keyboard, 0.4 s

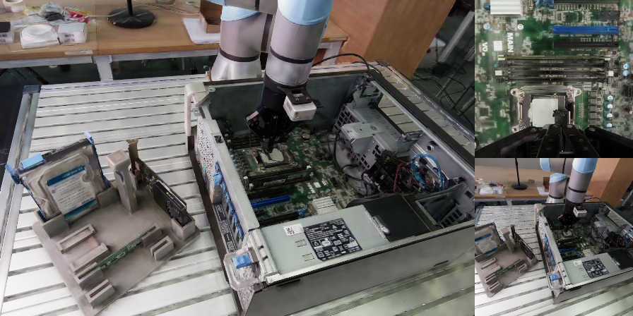R 117 439 477, 0 100 1, -95 0 -31, 0. Camera 512, 8 71 70, 99 -11 0

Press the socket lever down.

> a45 r12 w13 i4 j1
